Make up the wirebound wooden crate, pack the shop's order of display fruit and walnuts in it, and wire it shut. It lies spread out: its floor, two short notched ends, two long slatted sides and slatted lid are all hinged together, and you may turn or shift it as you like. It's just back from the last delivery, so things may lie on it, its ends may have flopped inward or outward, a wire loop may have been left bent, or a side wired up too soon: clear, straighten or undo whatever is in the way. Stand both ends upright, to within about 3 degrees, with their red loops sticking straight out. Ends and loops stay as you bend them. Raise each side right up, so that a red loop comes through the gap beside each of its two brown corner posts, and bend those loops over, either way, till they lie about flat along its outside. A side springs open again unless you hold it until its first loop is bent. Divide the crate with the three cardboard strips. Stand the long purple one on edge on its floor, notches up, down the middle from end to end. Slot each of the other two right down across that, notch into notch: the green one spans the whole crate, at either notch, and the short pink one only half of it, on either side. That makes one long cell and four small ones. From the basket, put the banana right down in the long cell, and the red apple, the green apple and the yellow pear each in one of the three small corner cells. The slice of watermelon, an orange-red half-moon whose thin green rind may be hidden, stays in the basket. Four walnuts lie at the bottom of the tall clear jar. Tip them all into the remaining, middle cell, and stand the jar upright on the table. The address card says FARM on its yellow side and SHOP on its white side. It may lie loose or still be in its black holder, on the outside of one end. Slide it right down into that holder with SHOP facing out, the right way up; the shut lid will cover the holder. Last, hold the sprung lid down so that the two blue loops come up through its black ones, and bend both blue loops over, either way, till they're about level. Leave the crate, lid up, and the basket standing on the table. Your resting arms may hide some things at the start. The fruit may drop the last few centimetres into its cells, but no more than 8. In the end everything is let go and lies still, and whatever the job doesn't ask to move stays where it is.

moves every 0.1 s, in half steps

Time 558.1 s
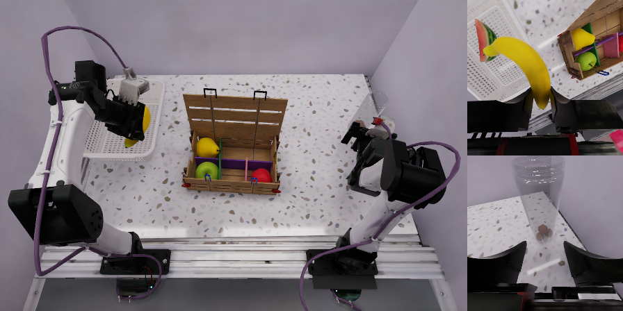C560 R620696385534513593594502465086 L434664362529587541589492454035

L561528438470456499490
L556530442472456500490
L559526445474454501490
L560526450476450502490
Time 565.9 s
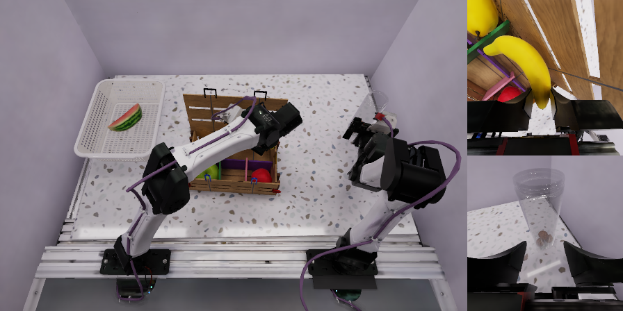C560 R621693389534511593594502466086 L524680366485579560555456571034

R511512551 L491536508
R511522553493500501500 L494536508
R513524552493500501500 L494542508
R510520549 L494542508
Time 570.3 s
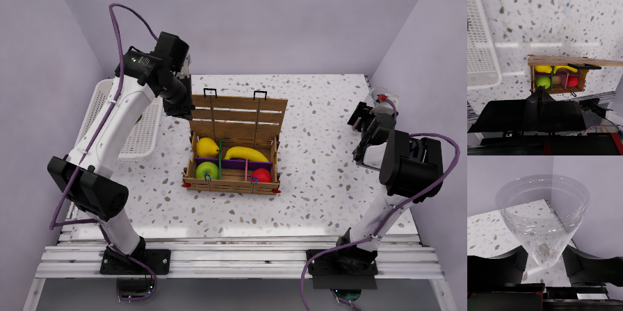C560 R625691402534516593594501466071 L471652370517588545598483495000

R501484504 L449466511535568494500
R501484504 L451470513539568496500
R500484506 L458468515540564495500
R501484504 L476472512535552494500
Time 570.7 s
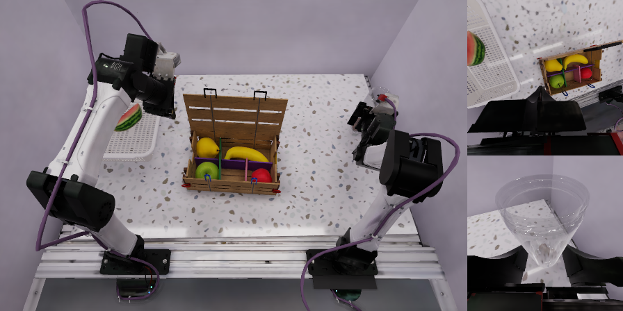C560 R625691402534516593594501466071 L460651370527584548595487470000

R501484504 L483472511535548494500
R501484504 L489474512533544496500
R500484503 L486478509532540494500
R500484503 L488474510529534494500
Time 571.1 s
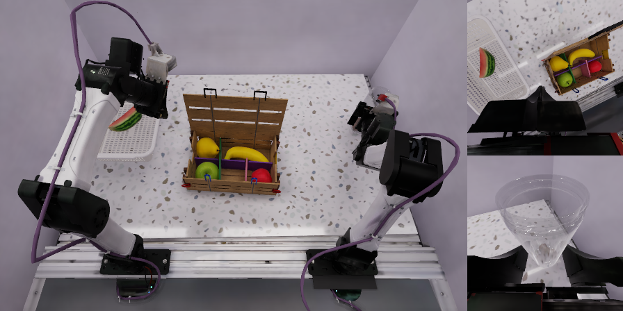C560 R625691402534516593594501466071 L455651371532580551589493455000

R500486503 L495472510528530492500
R500488503 L498472510526528491500
R500488503 L498476507525526492500
R500488503 L497478505524524491500
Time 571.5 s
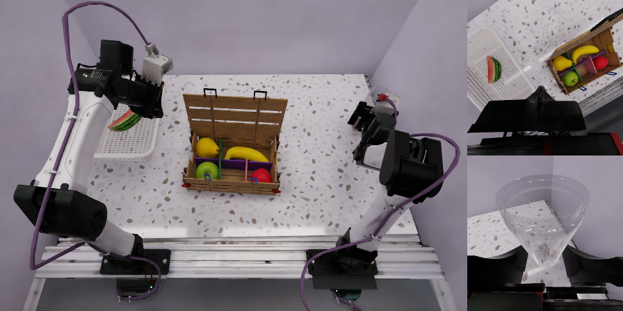C560 R625691402534516593594502466071 L452651372535577553585497447000

R500488503 L501476504521520490500
R500488503 L504474505521520490500
R500488503 L507474505519518492500
R500490503 L508476504518516490500
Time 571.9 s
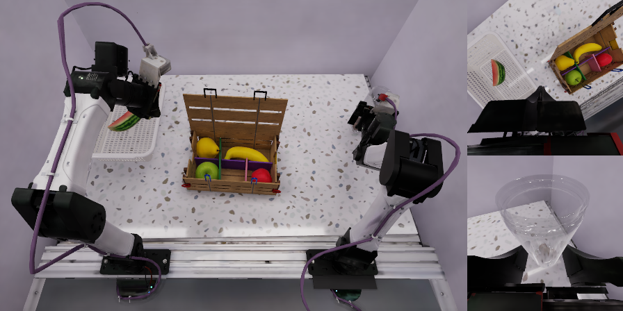C560 R625690402534515593594501466071 L450651372537576554582500443000

R500492503 L510476502515514490500
R500494503 L511476501514512488500
L513476502514510488500
L514476501512508487500
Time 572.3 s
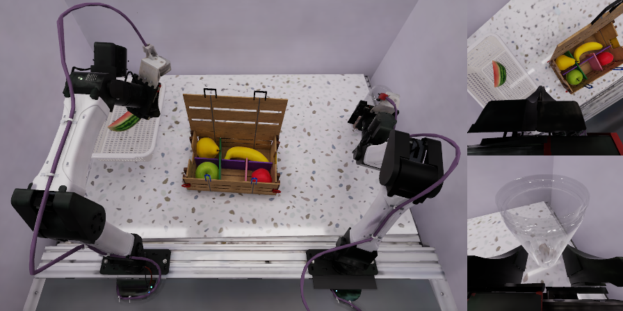C560 R625690402534515593594501466071 L450651373538575554581501441000

L513476502511508488500
L513476500511508488500
L513476500511508488500
L513476500511508488500
L513476500511508488500
L513476500511508488500
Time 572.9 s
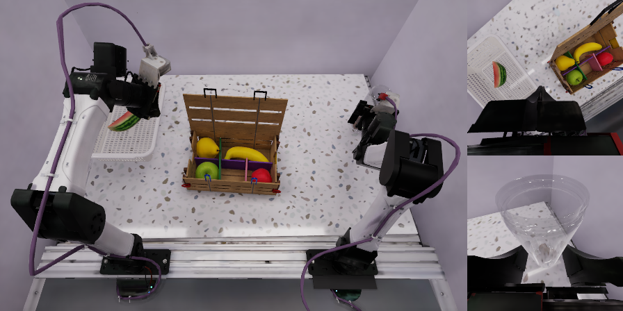C560 R625690402534514593594501466071 L450651373539574554581501441000

L511478501511508488500
L511484501508506491500
L508494501503506495500
L507500502
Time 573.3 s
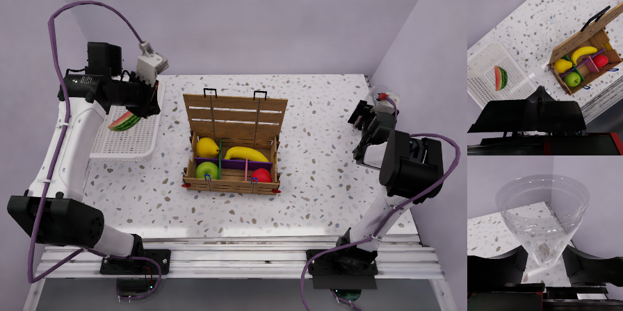C560 R625690402534514593594501466071 L451648373542571557580501440000

L506504500
L504504502
L504504502
L504504502
L504504502
L504504502
L504504502
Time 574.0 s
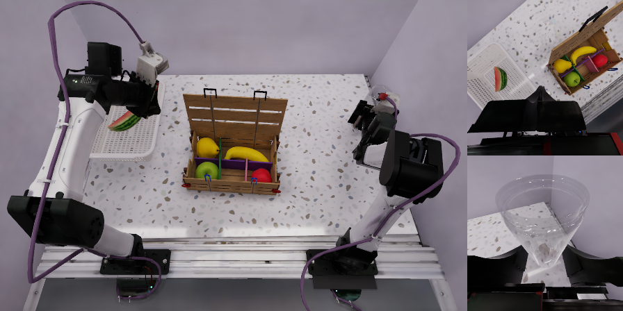C560 R625689402534514593594501466071 L451648372543570557579501439000

L501504502
L501504502
L500504503
L500504503
R495500488 L500504503
R492498475 L500504503
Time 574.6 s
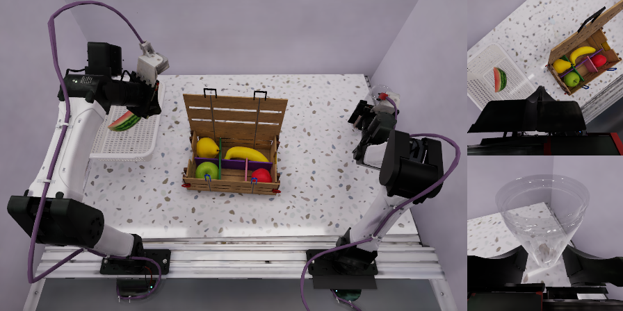C560 R625689402534513593594501466071 L452648372544570556579500438000

R479496447 L500504503
R468498422496498498490 L500504503
R472508429494498500490 L500504503
R465506433489494496490
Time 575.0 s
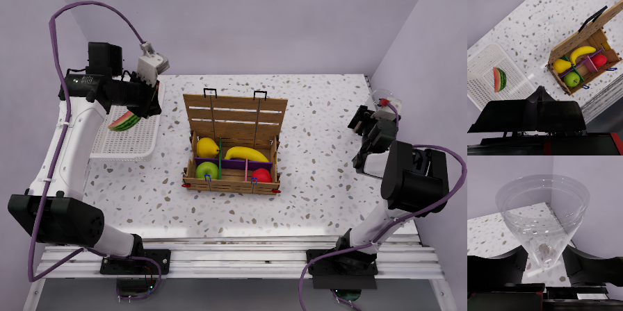C560 R621684394534511593594501466071 L452648373544570556579500438000

R459508433484490493490
R457520437479488494490
R448522442471482490490
R440530451460474487490
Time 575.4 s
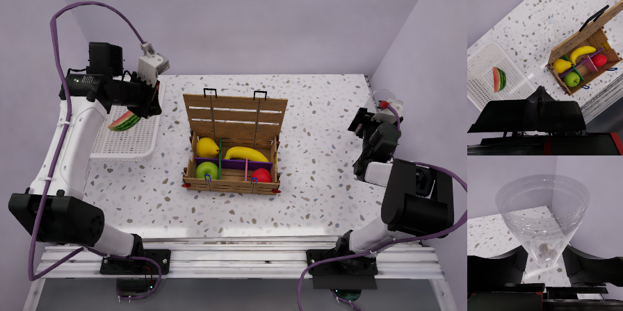C560 R616677387531509595595496469071 L452649373544571556579500438000

R425544448449466483490
R415550446442460481490
R415556446439458478490
R417560447437458478490
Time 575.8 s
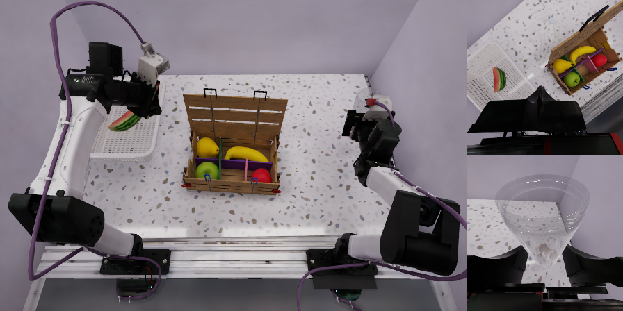C560 R605673381517521596597482486071 L452649373544571556579500438000

R419554450440456475490
R420544452443456475490
R421540449445454475490
R422540448445454475490
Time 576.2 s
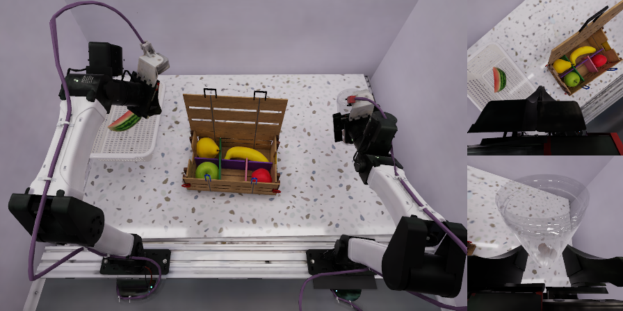C560 R594670377503535593594468509071 L452648373544570556579500438000

R422538445447452474490
R425538443448452473490
R424536441451452473490
R426534440451450473490
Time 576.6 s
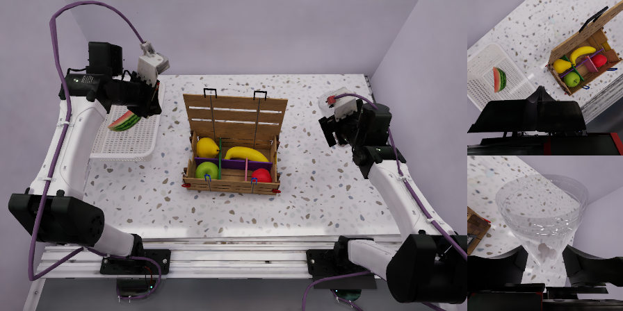C560 R583668373489549586585459534071 L452648373544570556579500438000

R429532440454450473490
R430530439454450473490
R431532440454448473490
R430534439454448473490
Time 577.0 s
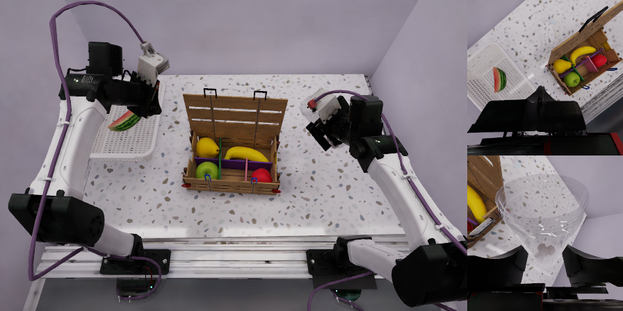C560 R572663368478559577569453555071 L452648373544570556579500438000

R431536440454448473490
R433542439453448472490
R434544438453448472490
R437540438453446472490
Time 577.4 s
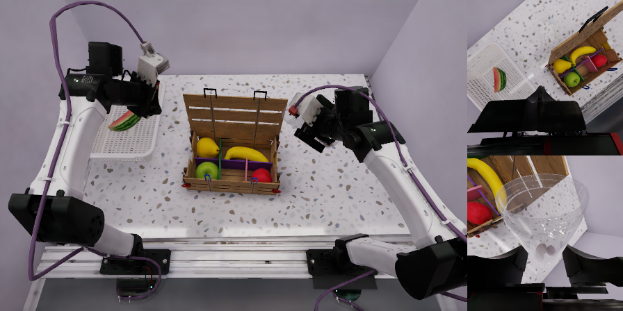C560 R560659364469569565548452574071 L452648373544570556579500438000

R439538437456446472490
R439536437456446472490
R439536434456446472490
R439536434456446472490
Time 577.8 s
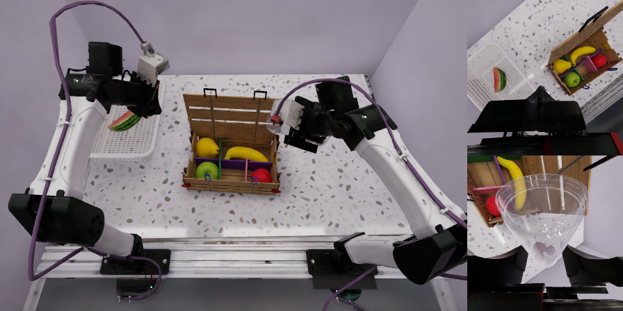C560 R551656360464577552525454585071 L452648373544570556579500438000

R444550440457450474490
R446566446458454475490
R455594459462466477490
R463606468466476479490
